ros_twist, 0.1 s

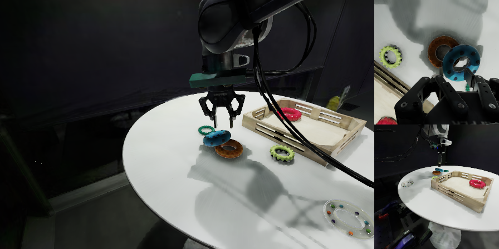R 670 194 81, -16 -3 -99, 76 64 -14, 47. Camera 292 542 365, 76 -43 -49, -51 -86 -4

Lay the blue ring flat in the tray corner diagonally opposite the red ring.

twist: {linear: {x: -0.009, y: -0.001, z: -0.060}, angular: {x: 0.00, y: 0.00, z: 0.00}}
gripper: {position: 0.046}
